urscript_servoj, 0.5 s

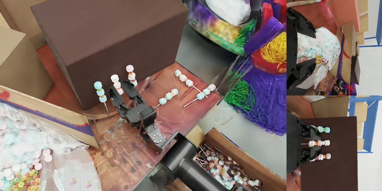R joints -1 -24 24 -101 -20 -7 -14, 566 -146 122, 97 22 6, 22 -98 0, 26. L joints 26 27 75 -153 8 76 -88, 263 434 265, 75 -32 -58, -40 -92 0, 82. Camera 142 -48 853, 43 -21 -88, -36 -93 4
servoj([-0.0143, -0.4195, 0.4125, -1.7579, -0.3468, -0.1205, -0.2396]) # right
rq_move(174) # right
servoj([0.4488, 0.4646, 1.3079, -2.6664, 0.1349, 1.3197, -1.5384]) # left
rq_move(0) # left

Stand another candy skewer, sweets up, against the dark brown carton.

servoj([-0.0136, -0.4173, 0.4134, -1.7645, -0.3459, -0.1059, -0.2470]) # right
rq_move(127) # right
